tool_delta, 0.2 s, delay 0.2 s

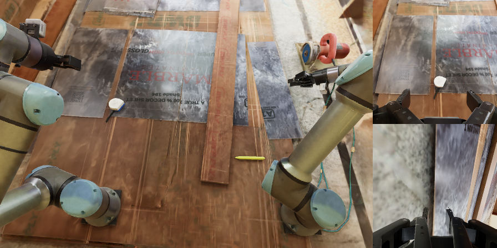R 543 974 757, -74 62 25, -64 -77 -2, 30. L -399 568 511, 3 88 48, 100 1 -7, 88. Camera 992, -1 88 47, 100 1 0

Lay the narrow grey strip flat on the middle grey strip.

R503498509500500500501 L500500500500500500499
